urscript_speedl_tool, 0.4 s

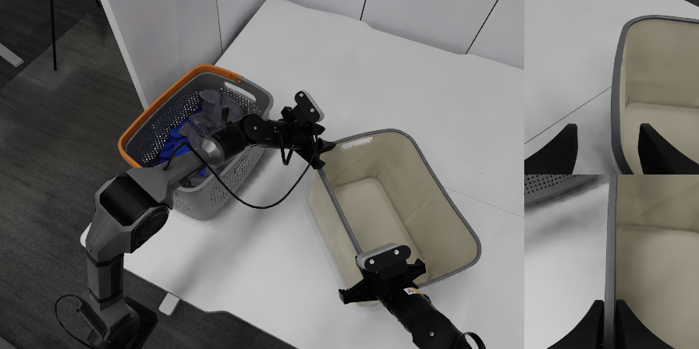R 200 731 240, -24 65 72, 94 -2 34, 6. L 141 696 515, 78 53 33, 39 -1 -92, 41. Camera 942, 0 86 52, 100 0 0

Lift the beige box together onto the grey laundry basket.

speedl(in_tool([0.000, 0.000, 0.000, 0.00, 0.00, 0.00]), a=5) # right
rq_move(255) # right
speedl(in_tool([-0.001, 0.000, 0.000, 0.00, 0.00, 0.00]), a=5) # left
rq_move(154) # left
